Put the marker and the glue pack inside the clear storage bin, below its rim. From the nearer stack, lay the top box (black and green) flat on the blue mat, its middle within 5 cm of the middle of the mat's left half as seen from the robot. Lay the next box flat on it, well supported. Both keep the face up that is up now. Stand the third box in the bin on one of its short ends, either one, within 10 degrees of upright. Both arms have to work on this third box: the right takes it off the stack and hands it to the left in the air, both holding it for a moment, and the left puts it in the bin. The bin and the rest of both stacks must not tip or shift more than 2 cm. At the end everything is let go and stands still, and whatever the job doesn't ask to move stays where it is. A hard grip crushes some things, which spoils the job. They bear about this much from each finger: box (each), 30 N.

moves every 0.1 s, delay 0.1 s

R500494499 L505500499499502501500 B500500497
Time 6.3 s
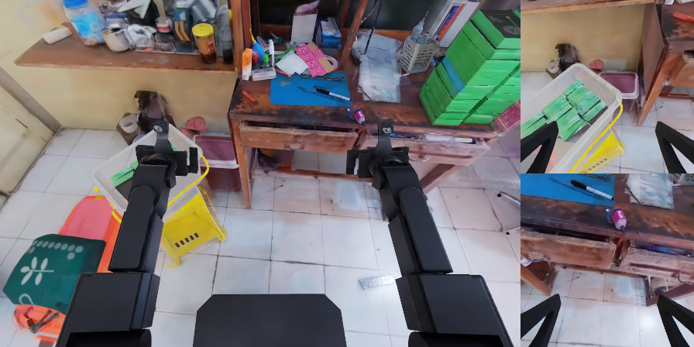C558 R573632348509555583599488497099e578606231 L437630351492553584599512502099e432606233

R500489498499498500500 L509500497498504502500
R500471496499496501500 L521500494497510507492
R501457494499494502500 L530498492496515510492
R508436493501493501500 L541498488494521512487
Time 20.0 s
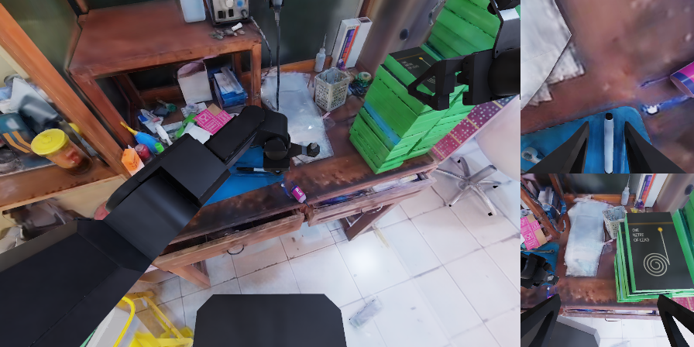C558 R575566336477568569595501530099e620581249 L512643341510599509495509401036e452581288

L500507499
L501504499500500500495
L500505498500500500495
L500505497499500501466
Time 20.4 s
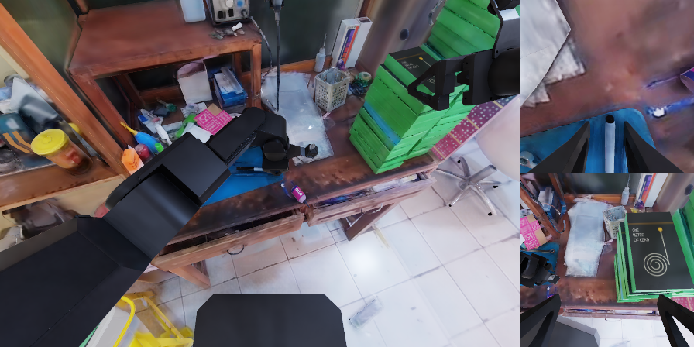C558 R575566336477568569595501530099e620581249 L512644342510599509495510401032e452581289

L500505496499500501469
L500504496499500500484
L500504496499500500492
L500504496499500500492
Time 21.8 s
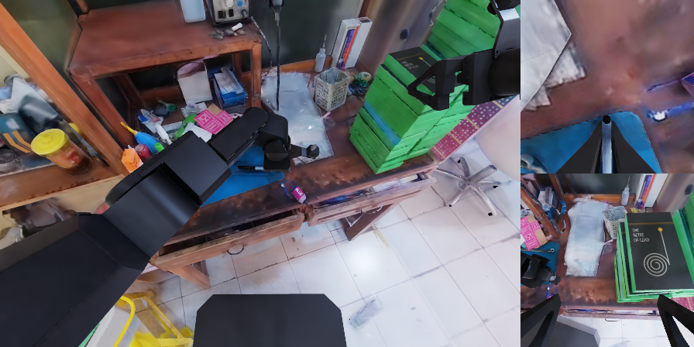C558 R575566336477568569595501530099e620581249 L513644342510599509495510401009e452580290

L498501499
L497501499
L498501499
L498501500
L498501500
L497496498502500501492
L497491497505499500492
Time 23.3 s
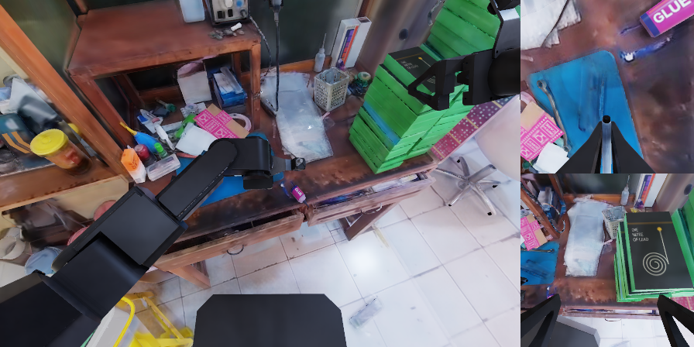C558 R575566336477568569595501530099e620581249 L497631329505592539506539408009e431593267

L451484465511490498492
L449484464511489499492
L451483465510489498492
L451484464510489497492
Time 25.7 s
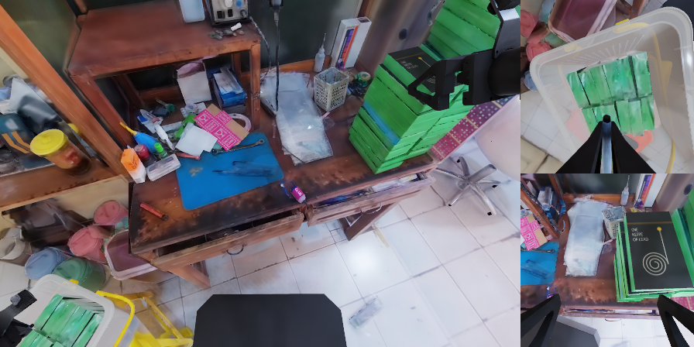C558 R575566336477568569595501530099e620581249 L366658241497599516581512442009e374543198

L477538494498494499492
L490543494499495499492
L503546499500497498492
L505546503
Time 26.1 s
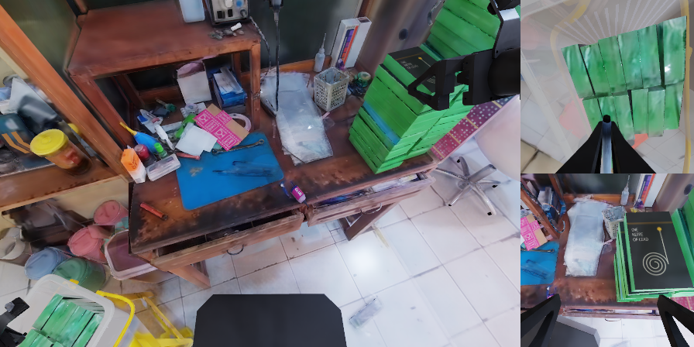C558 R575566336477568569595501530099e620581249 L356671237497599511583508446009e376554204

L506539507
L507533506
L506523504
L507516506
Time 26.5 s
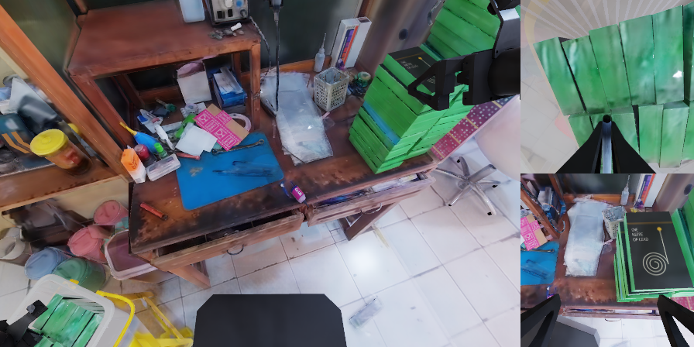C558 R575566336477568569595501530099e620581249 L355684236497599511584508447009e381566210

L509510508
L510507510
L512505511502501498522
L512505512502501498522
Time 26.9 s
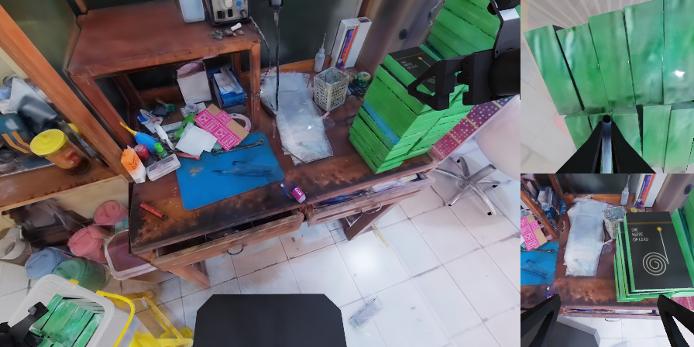C558 R575566336477568569595501530099e620581249 L354686235496599510585509448010e382569212

L512505512503501498518
L512505512503501498500
L511504509
L506502506
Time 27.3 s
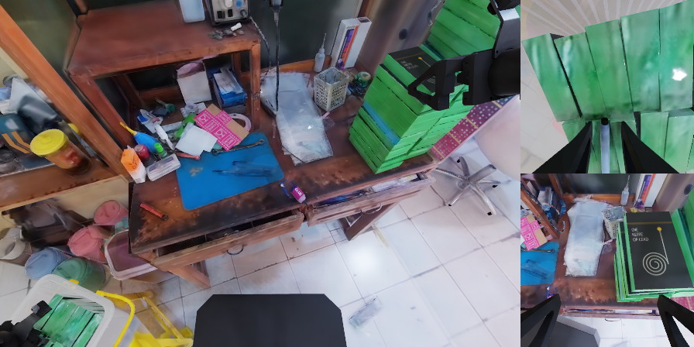C558 R575566336477568569595501530099e620581249 L356687236497599511585508448029e383569212

L503501503
L503501503
L502501502
L502501502
hold
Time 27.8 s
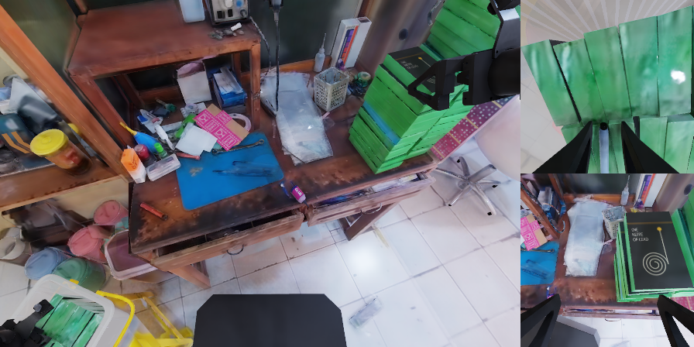C558 R575566336477568569595501530099e620581249 L356687237497599512585509448029e383570213

hold
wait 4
L501495499
L501489499
L501473500
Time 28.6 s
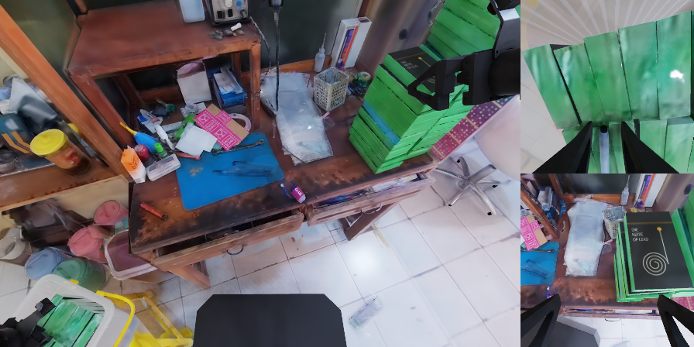C558 R575566336477568569595501530099e620581249 L358687239498599512585508447029e382568212

L494460495
L490445501500503503500
L498441510502504503500
L516446516504509503500
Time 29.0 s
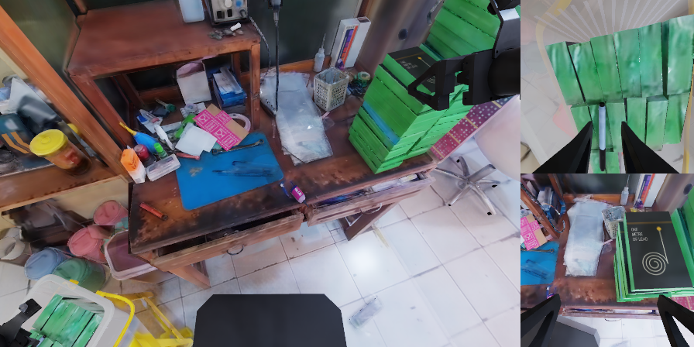C558 R575566336477568569595501530099e620581249 L358674237497599511586509449029e378557203

L525453518504510504500
L542462527506513504500
L549466534507516506500
L559469539509518507500
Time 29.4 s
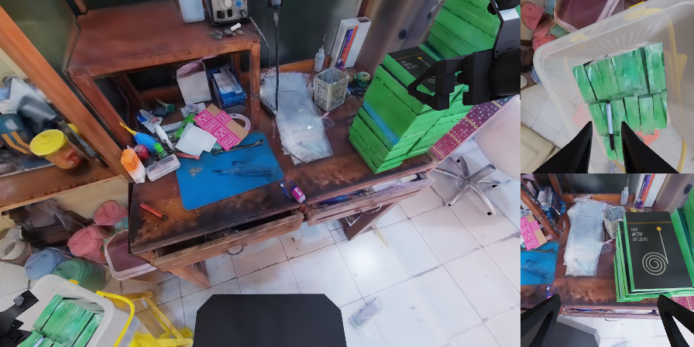C558 R575566336477568569595501530099e620581249 L367658244489598518577520440029e374544197

L562471539509518508500
L566473537509517506500
L568476536509517506500
L567475539509517506500
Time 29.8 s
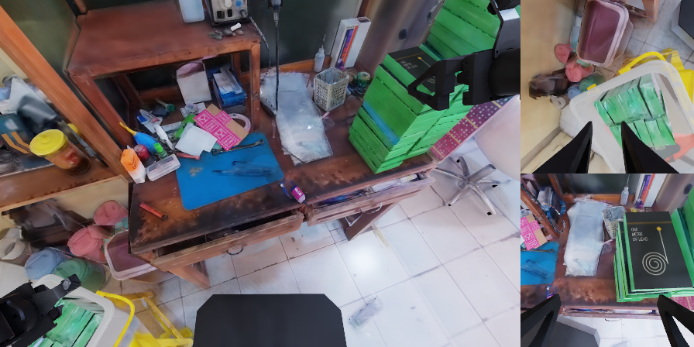C558 R575566336477568569595501530099e620581249 L387648258479593532556538426029e374545197

L566474541509517506500
L565476538508518506500
L567478536507518504500
L566480534506519504500
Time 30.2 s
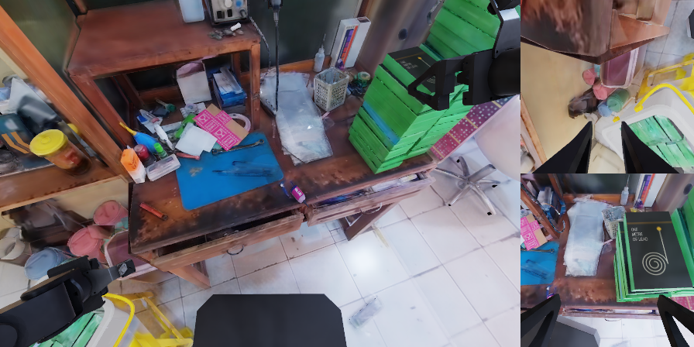C558 R575566336477568569595501530099e620581249 L411640273477586546531551420029e378557202

L565480534505519505500
L565483532504519504500
L566484532504520503500
L564486530502521504505
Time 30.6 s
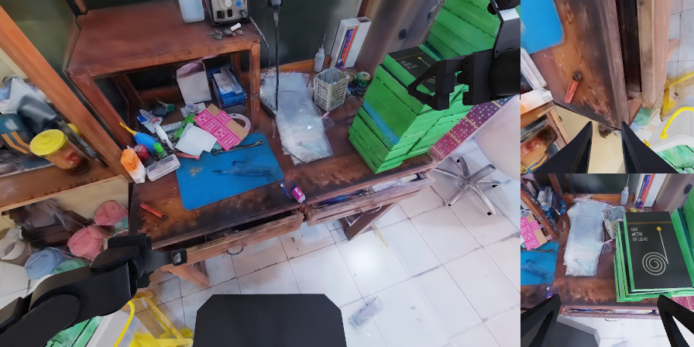C558 R575566336477568569595501530099e620581249 L437634286484582555503556417029e385573214

L564487530501521504504
L564489529500521503505
L564492527498521503500
L563497525495521503506
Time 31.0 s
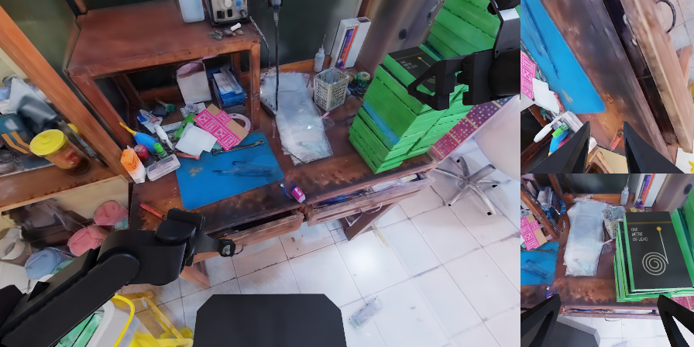C558 R575566336477568569595501530099e620581249 L464629297498582558473555421034e398586234

L561500525495520504500
L559502525494520504505
L561505522492521504500
L555505522493519505505
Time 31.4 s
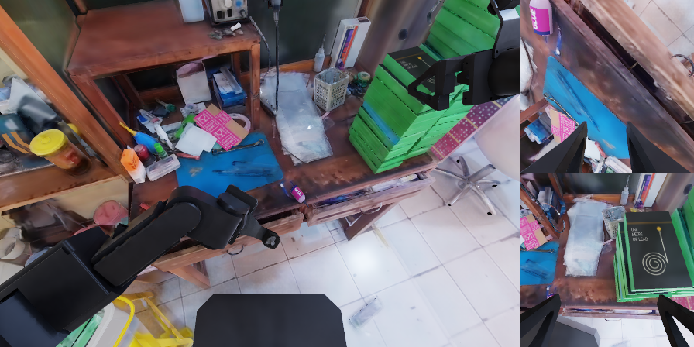C558 R575566336477568569595501530099e620581249 L491628306512586550447548430040e416591257

L551505520493517504500
L541507517493515504500e532476551
L533507516495512505500e527471548
L521506515496510505500
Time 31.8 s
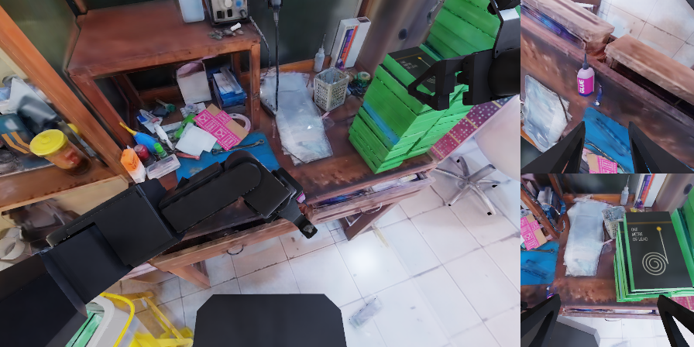C558 R575566336477568569595501530099e620581249 L514628312521590538428541444044e433586278

L518506511496507504500
L509507507498504504500
L505505506499502502500e506485515
L497505504e499489510
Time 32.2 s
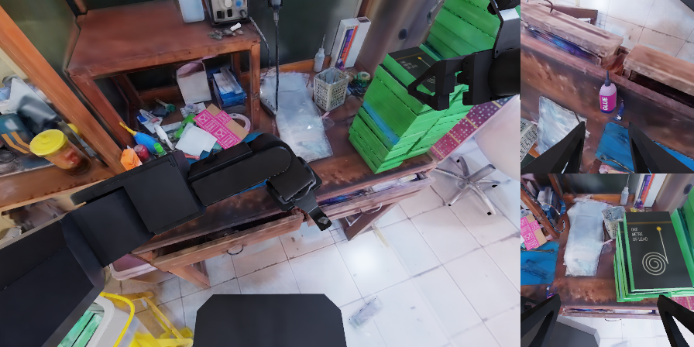C558 R575566336477568569595501530099e620581249 L523628315523592532421537450044e441579289

L492503504
L492505502
L492505502
L492505502
L492504502
L493504501
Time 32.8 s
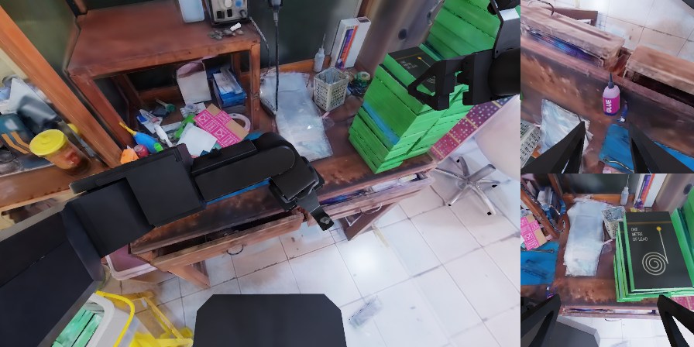C558 R575566336477568569595501530099e620581249 L524629316523592532420536452044e441576291

L494503500
L496502500
hold
hold
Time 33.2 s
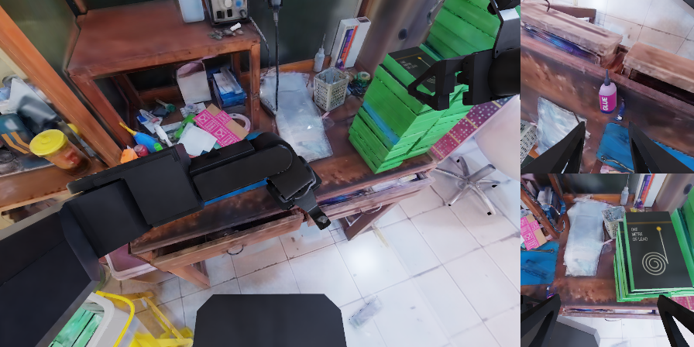C558 R575566336477568569595501530099e620581249 L522629316522592532420536451044e441576291

hold
L500503502498500502500
L501505503497500504500
L505511507495500508500
L513512510493502511500e535480522
L514513514493502512500e541472526
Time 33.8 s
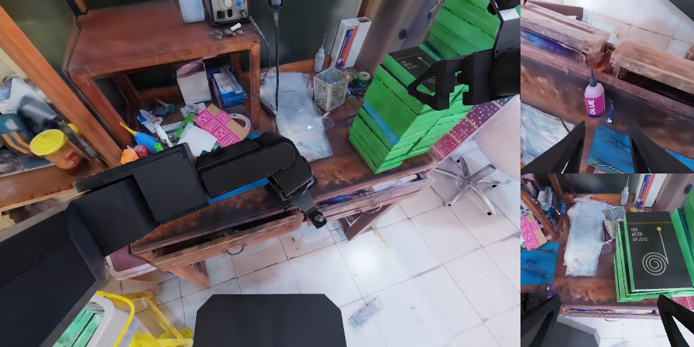C558 R575566336477568569595501531099e620581249 L521634317513596525418525448044e445575293

L507516519496502513500
L502521512496500510500
L502522508498500507500
L502515506500501503500e516487507
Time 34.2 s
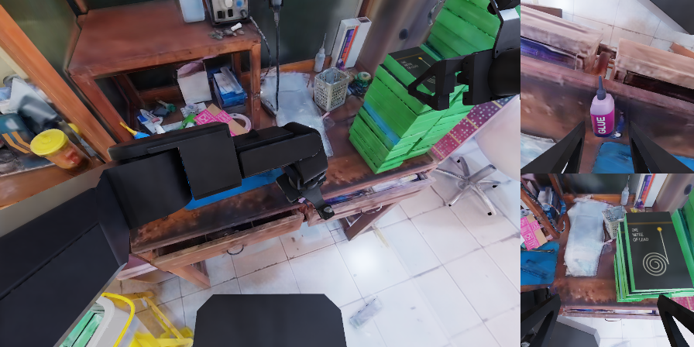C558 R575566336477568569595501530099e620581249 L524641321501599517415510448044e457567300

L502507505e511487508
L502500504501501501494
L503500500500501501494
L504500500500501501472
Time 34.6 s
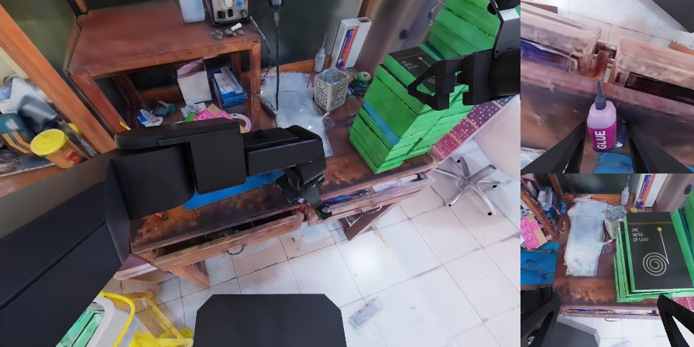C558 R575566336477568569595501530099e620581249 L523644323499599516415508448041e460564301

L504500500501501500475
L505500501501500500488
L505500499501501500493
L505500499501501500493
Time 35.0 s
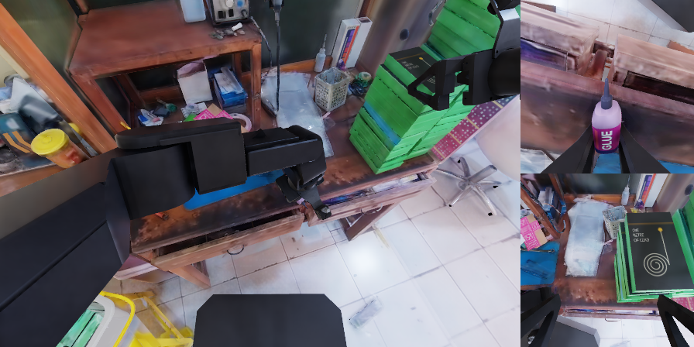C558 R575566336477568569595501530099e620581249 L523645323499599516415507448022e461564301

L505500499500501499493
L505500499
L504500499
L504500499
L504500499
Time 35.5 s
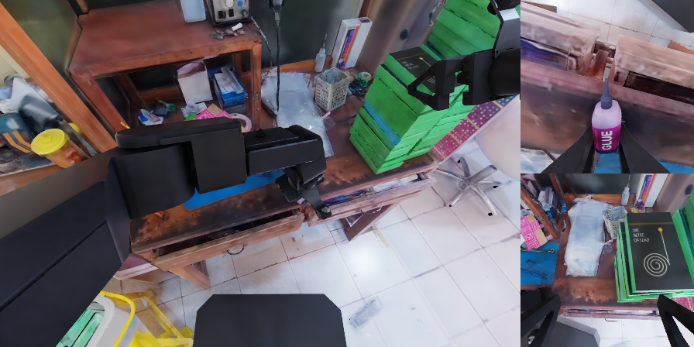C558 R575566336477568569595501530099e620581249 L523645323499599516415508448022e460564301

L503494497502501498490
L502489496504501496490
L497477488506501490490
L493469483508501485490
L484471476507499485490
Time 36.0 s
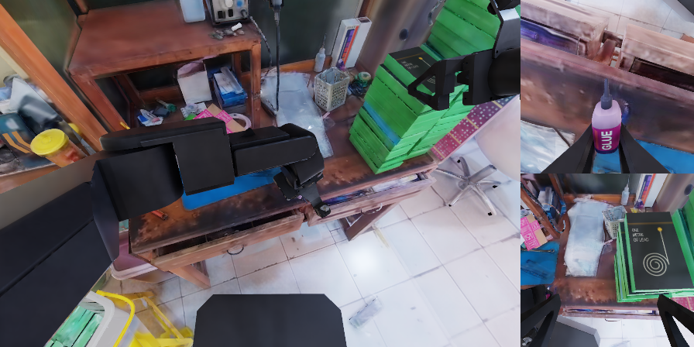C558 R575566336477568569595501530099e620581249 L521638324505596526417518448022e453565300

L482474474507497487490
L476481474507493489490
L467488473506489491490
L452495471505483492490
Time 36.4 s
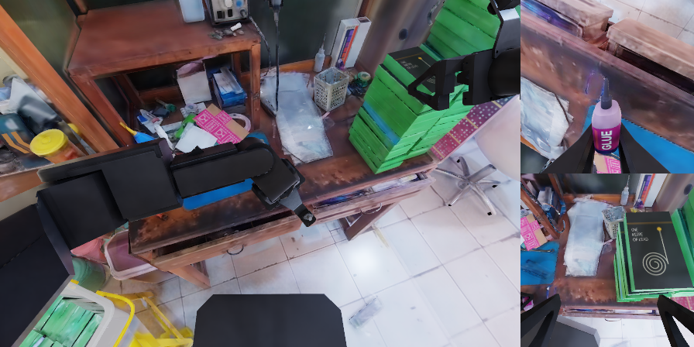C558 R575566336477568569595501530099e620581249 L511630318515591540427537443022e431572291

L443497469505479492490
L437497467505477493490
L437496468506477493490
L438495469506477493490
